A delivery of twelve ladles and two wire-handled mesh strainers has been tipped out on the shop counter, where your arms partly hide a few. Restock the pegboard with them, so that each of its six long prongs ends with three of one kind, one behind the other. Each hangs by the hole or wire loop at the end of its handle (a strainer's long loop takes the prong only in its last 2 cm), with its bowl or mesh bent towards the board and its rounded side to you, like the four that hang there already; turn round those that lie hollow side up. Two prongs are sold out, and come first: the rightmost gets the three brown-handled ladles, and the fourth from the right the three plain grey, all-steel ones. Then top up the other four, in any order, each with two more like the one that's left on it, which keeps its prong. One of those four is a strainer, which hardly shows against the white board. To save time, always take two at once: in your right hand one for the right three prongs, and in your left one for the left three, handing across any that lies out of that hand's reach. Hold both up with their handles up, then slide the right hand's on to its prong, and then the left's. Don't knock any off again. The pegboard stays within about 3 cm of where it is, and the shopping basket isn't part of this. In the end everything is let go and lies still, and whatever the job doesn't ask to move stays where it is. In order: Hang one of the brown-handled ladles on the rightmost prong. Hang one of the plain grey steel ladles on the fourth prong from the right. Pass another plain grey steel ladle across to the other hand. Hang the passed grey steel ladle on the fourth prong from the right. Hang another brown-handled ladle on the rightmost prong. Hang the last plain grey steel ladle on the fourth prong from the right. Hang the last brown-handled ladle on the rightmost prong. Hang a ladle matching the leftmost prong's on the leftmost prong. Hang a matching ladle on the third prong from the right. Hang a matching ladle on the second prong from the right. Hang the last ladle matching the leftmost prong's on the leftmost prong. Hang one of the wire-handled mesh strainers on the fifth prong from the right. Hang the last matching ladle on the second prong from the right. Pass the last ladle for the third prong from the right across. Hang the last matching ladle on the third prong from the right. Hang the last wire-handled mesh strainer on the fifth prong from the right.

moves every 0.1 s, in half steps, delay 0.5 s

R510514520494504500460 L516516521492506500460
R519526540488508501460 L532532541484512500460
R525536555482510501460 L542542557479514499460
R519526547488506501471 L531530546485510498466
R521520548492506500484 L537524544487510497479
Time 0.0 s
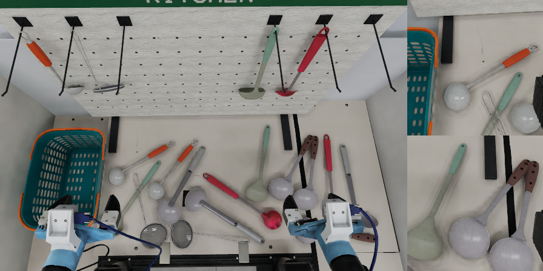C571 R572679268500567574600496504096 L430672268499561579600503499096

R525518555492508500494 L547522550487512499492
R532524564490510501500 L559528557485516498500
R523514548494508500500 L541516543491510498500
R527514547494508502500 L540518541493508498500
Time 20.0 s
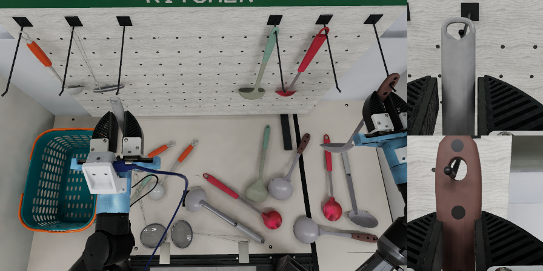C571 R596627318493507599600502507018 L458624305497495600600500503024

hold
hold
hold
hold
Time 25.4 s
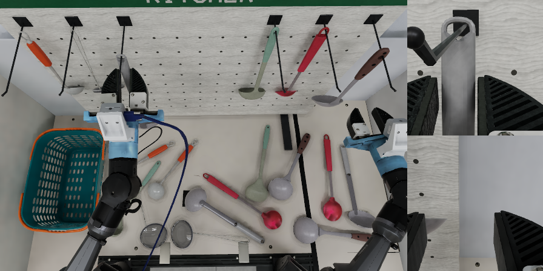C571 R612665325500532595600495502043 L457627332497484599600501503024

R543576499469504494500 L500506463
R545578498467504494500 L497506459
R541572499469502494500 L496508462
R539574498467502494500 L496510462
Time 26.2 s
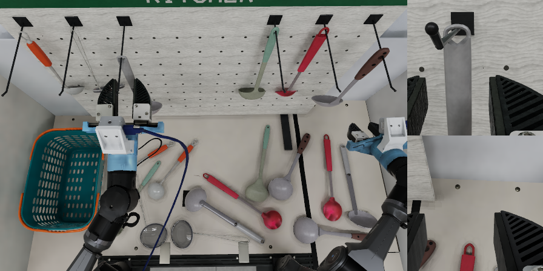C571 R624691323502564577600493503043 L458627325499483599600501501038

R532572497471502493500 L497508497
R534576497469502494500 L498510499
R534574497469502494500 L498508499
R532570496471502493500 L498508499
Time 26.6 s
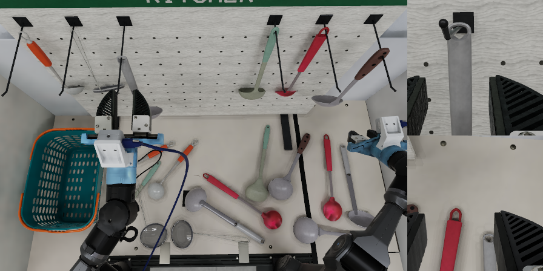C571 R630703321504577564600492503043 L458627319499483598600501501038

R522546498479500493500 L498506499
R520538499484500494500 L498504499
R519534501486500493500
R518534504488500495500
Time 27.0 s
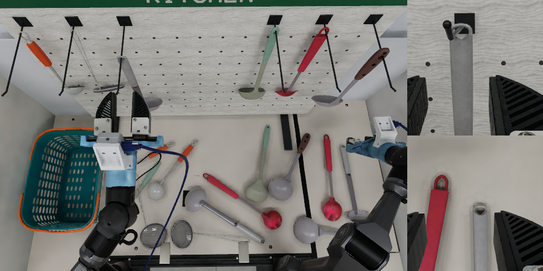C571 R634715320506587550600491503043 L458627318499483598600501501038

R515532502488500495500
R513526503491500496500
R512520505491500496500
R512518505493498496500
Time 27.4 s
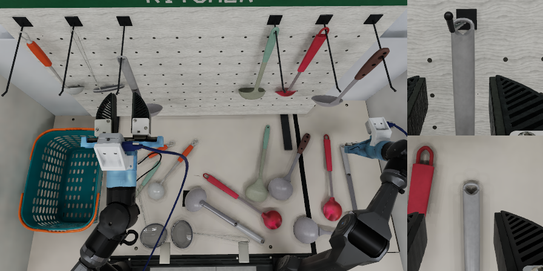C571 R638724318508592538599490504043 L458628318498483599600501502038

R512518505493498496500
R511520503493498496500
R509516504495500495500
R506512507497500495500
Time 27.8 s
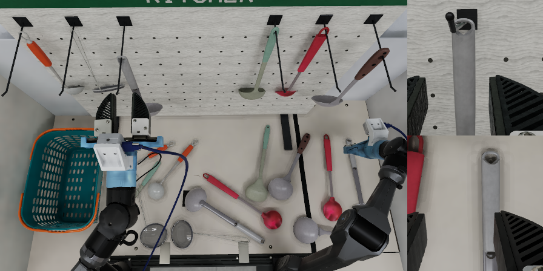C571 R639729317508594532599490504043 L458628318498483599600501502038

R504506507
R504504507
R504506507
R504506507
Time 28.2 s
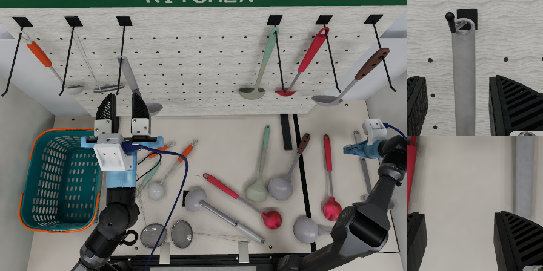C571 R641731317509595529599490504043 L458628318498483599600501502038

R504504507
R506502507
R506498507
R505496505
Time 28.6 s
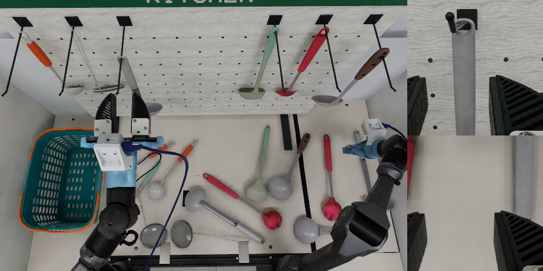C571 R641732317509596528599489504043 L458628318498483599600501502038

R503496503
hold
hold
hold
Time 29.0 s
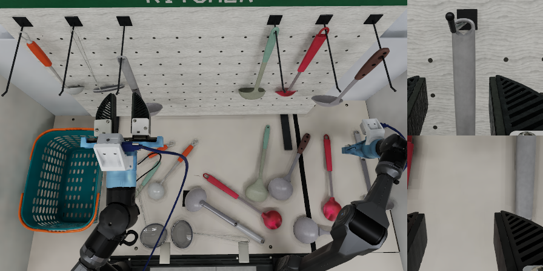C571 R641733317510596527599488504043 L458628318498483599600501502038

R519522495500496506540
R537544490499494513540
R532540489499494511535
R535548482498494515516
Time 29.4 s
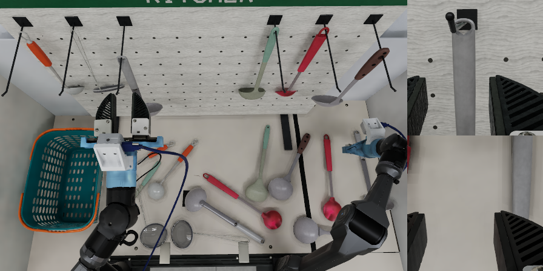C571 R641733317511596527599488504043 L458628318498483599600501502038

R533548485498494515506
R525540487500494515500
R518540489499494513500
R509538494499494511500
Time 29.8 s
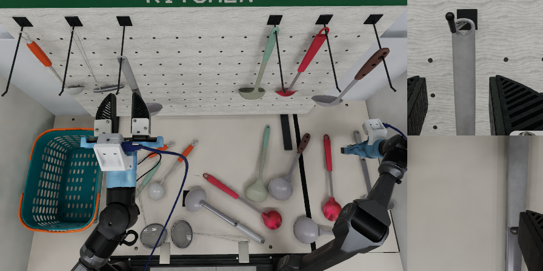C571 R645736317508596528599490506081 L458628318498483599600501502038

R501530498498496509500
R496528499498498509500
R494524500500498506500
R494522502
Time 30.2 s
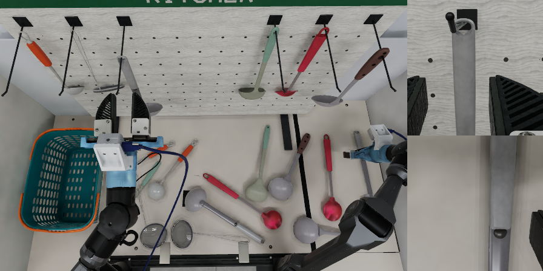C571 R651744316502596528600496508091 L458628318498483599600501502038

R496518501
R496522501
R494524502
R494526500
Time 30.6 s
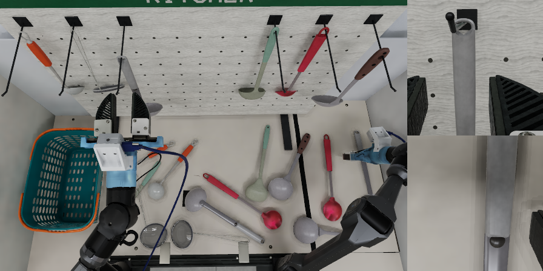C571 R653749316499596527600499509091 L458628318498483599600501502038

R492520500
R491514498
R491510498
R489508499
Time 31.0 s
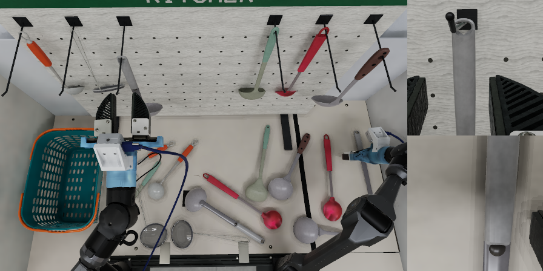C571 R653751316499596527600499509091 L458628318498483599600501502038

R489506499
R489506499
R491504498
R495504497
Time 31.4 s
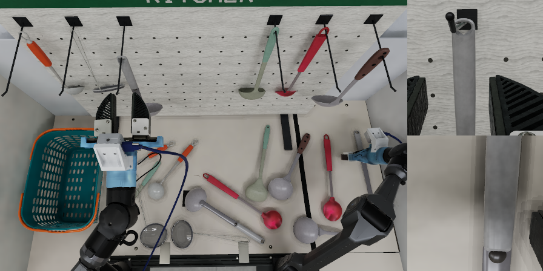C571 R653753317499596527600499509091 L458628318498483599600501502038

R495504497
R497504497
R497504497
R499502496
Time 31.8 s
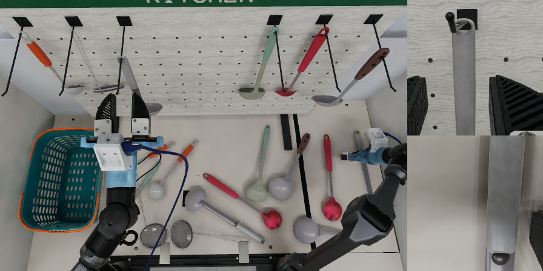C571 R653754317498596527600499509091 L458628318498483599600501502038

R499502498
hold
hold
hold
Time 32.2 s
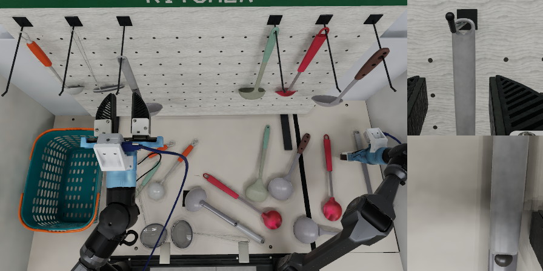C571 R652754317497596528600500510091 L458628318498483599600501502038

hold
R499504498
R499506498
R499506498
R499506498
R499506498
R499506498
R499506498
R499506498
R499506498
R499506498
R499504498
R499504498
R500504500
R500504500
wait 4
R500502500
R500500500
R500500500500500500460
R500500500500500500460
R502500499500500500460
R506492498501502498460
R505494497499502498460
R510496497499502498468
R510496497501502498476
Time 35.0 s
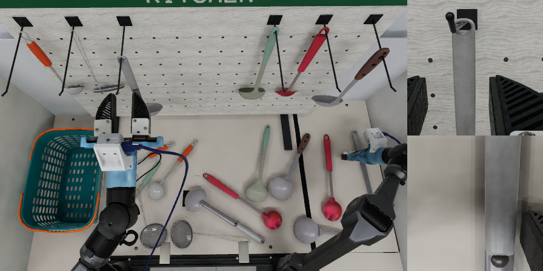C571 R651754317496596528600501510069 L458628318498483599600501502038

R512494497501502498477
R512496497499502498477
R510462497503502495490
R509430495506502492490
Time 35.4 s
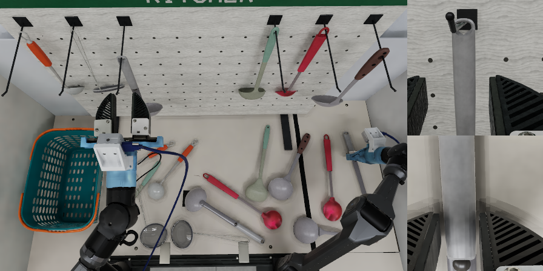C571 R650754317495596528599502511024 L458628318498483599600501502038

R507406496510502491490
R508384500513504488490
R505394505514502490490
R503418510512502492490
R503438510511502493490
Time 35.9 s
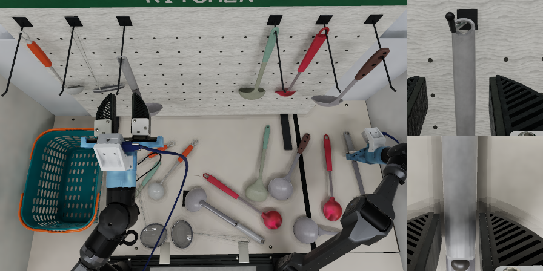C571 R650754317496596528599501511024 L458628318498483599600501502038

R505444511511502495490
R505444511511502495490
R505444511511502495490
R503452512509502495490
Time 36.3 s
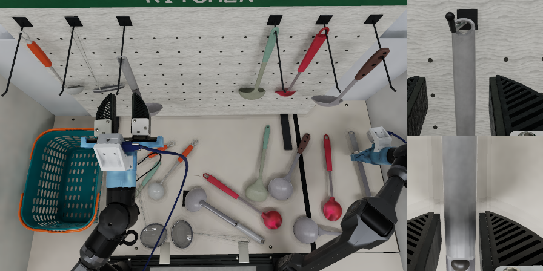C571 R651746315498596528599499511024 L458628318498483599600501502038

R501468510507502496490
R497486505
R497498503
R497504503
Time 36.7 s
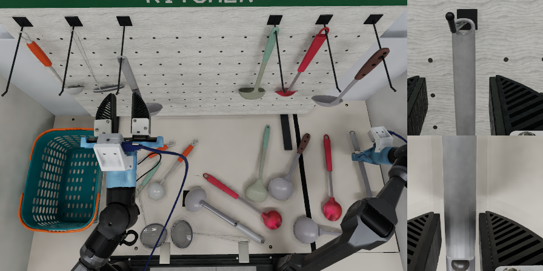C571 R651744315499596529599498511024 L458628318498483599600501502038

R498504501
R498506501
R498504501
hold
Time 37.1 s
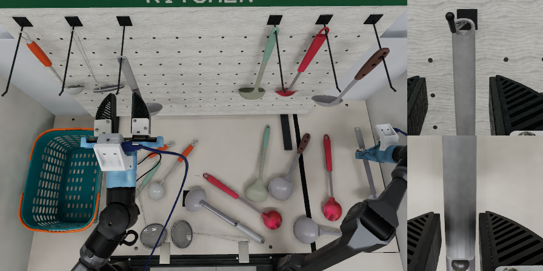C571 R652739316501595532599495510024 L458628318498483599600501502038

hold
hold
hold
hold
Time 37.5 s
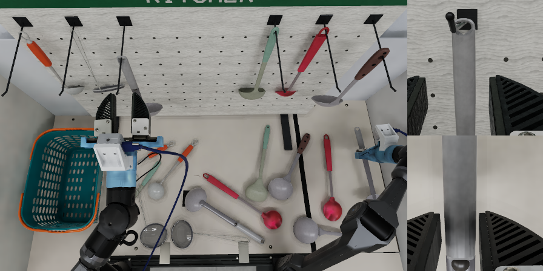C571 R652739316501595532599496510024 L458628318498483599600501502038

hold
R472490497502500508490 L505502497494504493509
R444482492504502514490 L513504494491510488509
R421476490505502517490 L518504491488514485505
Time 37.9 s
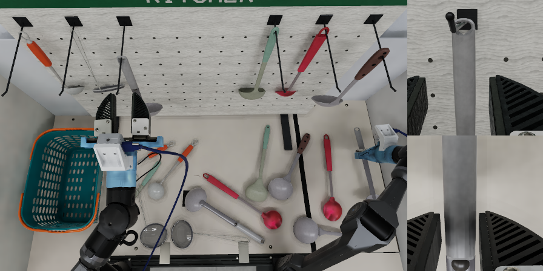C571 R652739316501595532599495510024 L458628318498483599600501502038

R441480495506502513490 L512494491492510488500
R441480497506502513490 L516490490492512488500
R434478495506502515490 L520490488492514486500
R423474490505504517490 L524492487490516484500
R443480495503502512490 L518490489494512487500
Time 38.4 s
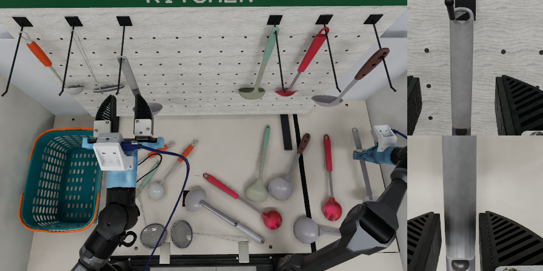C571 R647738315498594533600499509024 L459630318499488599600497501046

R439480496506502513490 L518490489494512487500
R431478492504502515490 L520488488494514485500
R420474488505504519490 L524488487491516484500
R444480492504504514490 L516486491494512487500
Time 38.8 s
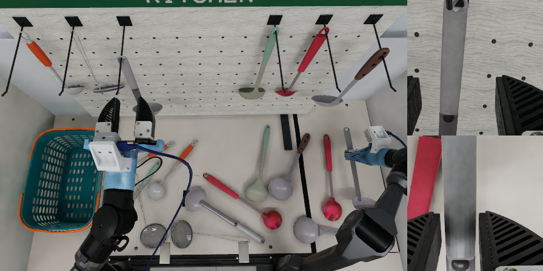C571 R636734314491593536599507507024 L460631316503495600599488496046

R438480494504502514490 L514488492494512487500
R430478492504502515490 L516488490494514485500
R418474489505504519490 L518488489493514483500
R440480493504502515490 L514484492496512486500
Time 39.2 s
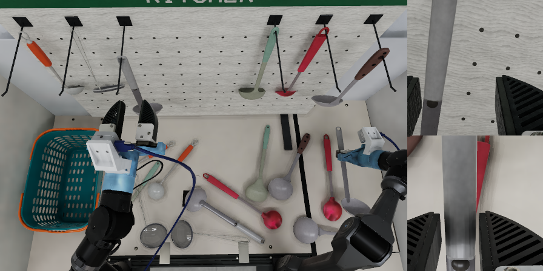C571 R625729312485591539599514506024 L463632315509501600598480491046

R441478495504504515490 L514482492496512486500
R432476493503504518490 L514484490496512485500
R418474489503504520490 L518486489495514483500
R438480494502502516490 L512486492496510486500
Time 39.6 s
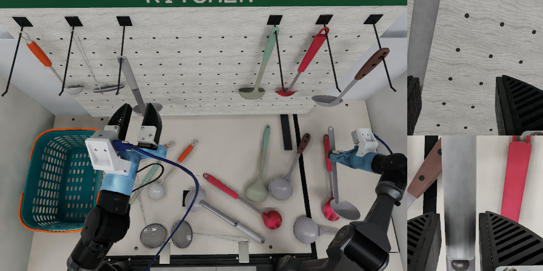C571 R615725311479589541598521504024 L466633314516507598595471487046

R436480492502502516490 L512484492496510486500
R430476492503502518490 L514482492496512485500
R418470489504502522490 L516488491493514483500
R438478494503502518490 L511490495494510487500
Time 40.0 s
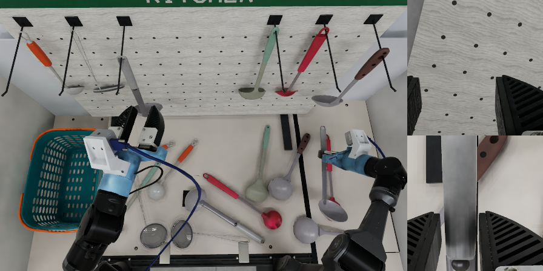C571 R605721310474586545596528503024 L469634312523511597591463483046

R438476494503502518490 L514492496494510487500
R430474492503500520490 L514492496494512485500
R419468491504502524490 L517492495491514484500
R438476494503500518490 L514492498494510487500
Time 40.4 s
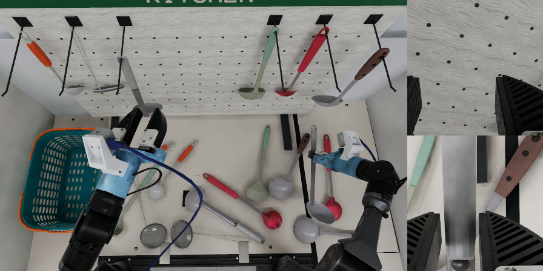C571 R594717309468582547594535502024 L471633311530513595586454479046

R441472495503500520490 L516494498494510487500
R434468495504500522490 L516496500494510487500
R421464492502500524490 L518498499491514484500
R438472494501500518490 L515496502492510488500
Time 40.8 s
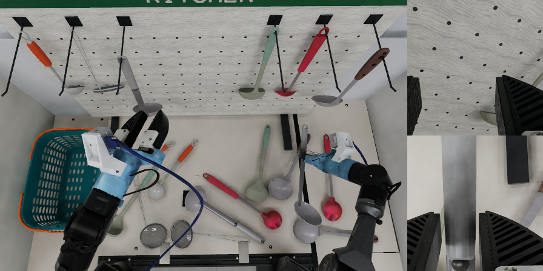C571 R583712307462578550590543502024 L474634309537516592581446477046

R441470495501500520490 L515496502492510488500
R434464495504498522490 L517496502492512486500
R426458493505498526490 L520498499491514484500
R443468497503498520490 L515496502495510489500
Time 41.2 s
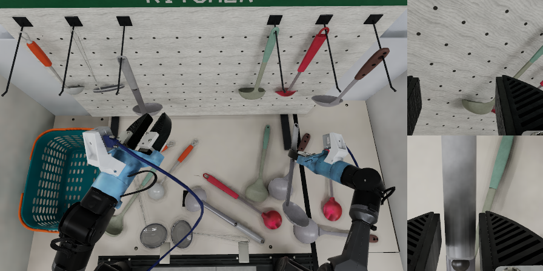C571 R573707307455572552586552502024 L476634308544517588574438475046

R445464496504498522490 L515496502495510489500
R439460498502498524490 L515498502494512485500
R429450496503498526490 L517498502491514484500
R445462496501498520490 L513496503494512487500
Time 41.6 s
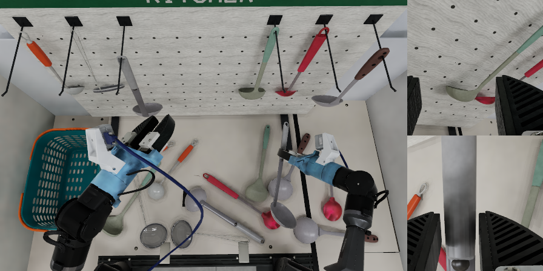C571 R563701306448566554580560503024 L479635307551519584567431475046

R449460495502498522490 L514502505492512488500
R443454495502498524490 L514502505492512486500
R434446495503496528490 L517502502491514484500
R449458497504496522490 L513502503495510489500
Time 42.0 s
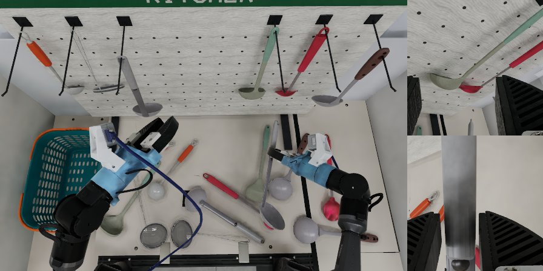C571 R553695305440559554573568506024 L482635306558518579560424474046

R451454497504496522490 L512506505493512489500
R447448494502496524490 L512508507492514486500
R438438492501496529490 L514510507490516484500
R453452494502496522490 L510508506492512488500
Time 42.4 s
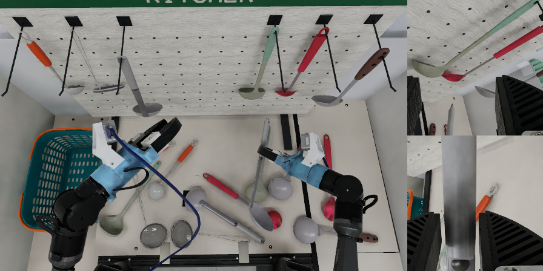C571 R544688304434551555565576508024 L484635305565517574551418474046

R455446495504496522490 L510508506492512488500
R451438495504494524490 L510508506492512486500
R442426493503494528490 L512508505491514482500
R457440493504494522490 L508508506494510487500
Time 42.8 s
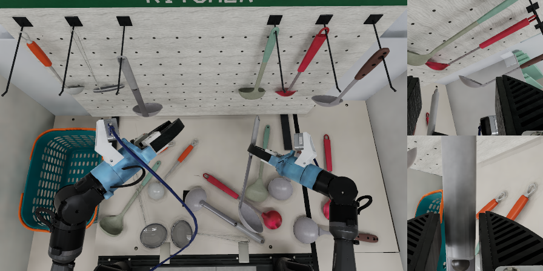C571 R535681303427542554555583511024 L486635304571515569543414474046

R459438493504494522490 L506508507494512487500
R454432492504494524490 L505506505494514485500
R447422489503492528490 L507506504491516482500
R461438492502494522490 L505506505494512487500
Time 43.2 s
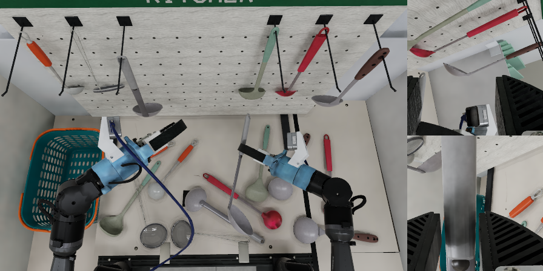C571 R527674301421533553545588512024 L488636303577512563534409475046

R462436490502494524490 L505506505494512487500
R460430488501494527490 L505508505494514485500
R455424487501492529490 L505508505493516483500
R466436490502494522490 L503508505494512487500
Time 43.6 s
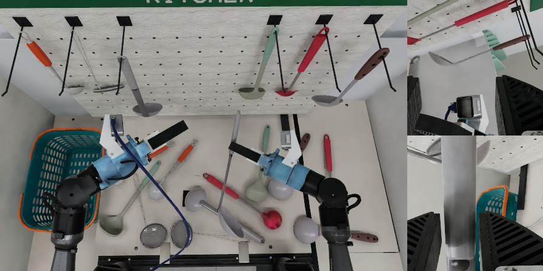C571 R519665300417523550534593515024 L489636303582507556524406477046

R473444491501494520490 L501506504495510489500
R476452494500496516490 L501506504497508488500
R476454494500496516490 L499506504497508488500
R480460495500496515490 L500506506497508490500
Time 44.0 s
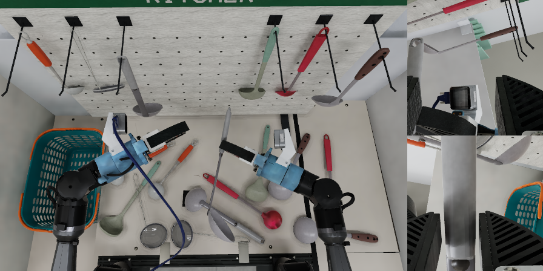C571 R513656298413512548522596517024 L491637302587503550515403479046

R483466498499496513490 L498504507498506492500
R487470499499496511490 L498504507498504494500
R488474501499496511490 L498504507498504494500
R488478501498498509490 L498504507498504494500
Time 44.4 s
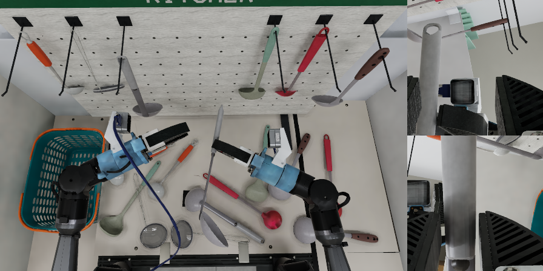C571 R508648295411503546512598518024 L492638302589498545507402481046

R488480503498498509490 L498504507498504494500
R488480503498498509490 L498504507498504494500
R491482505500498506490 L500504506
R493488506 L499502504
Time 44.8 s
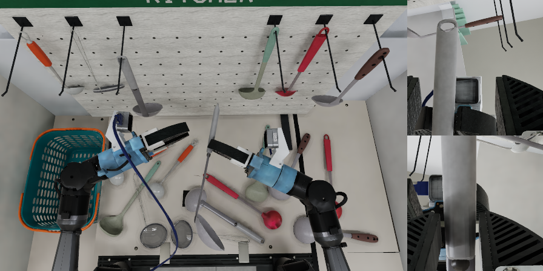C571 R505643294410498544507598519024 L492638302590495542503402482046

R496492507 L499502504
R496494507 L499502502
R496494507 L499502502
R496496507
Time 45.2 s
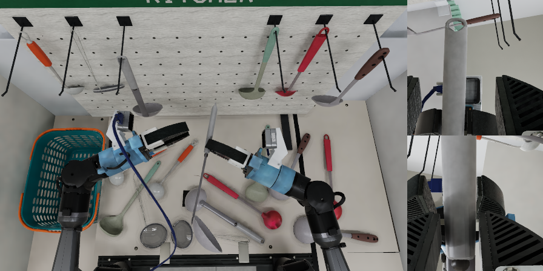C571 R504641293410495544504598519024 L492639302591494541501401483046

R497496505
hold
hold
hold
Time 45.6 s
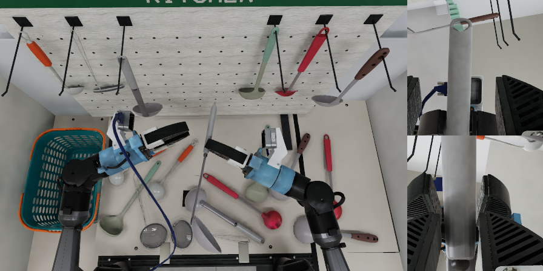C571 R504640293410495544503598519024 L492639302591493540500401483046

hold
hold
hold
L519498503
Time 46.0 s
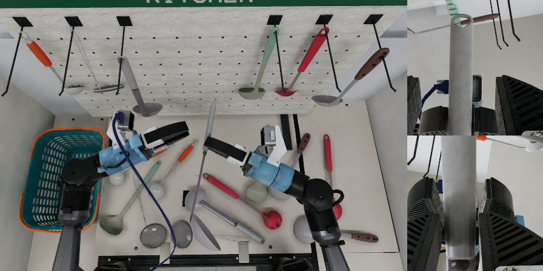C571 R503640294410494544502598518024 L492639303591493540499401483046

L539496506
L535496505
L536492509
L532490510504496501500
L529490509
L525492510
L522490511
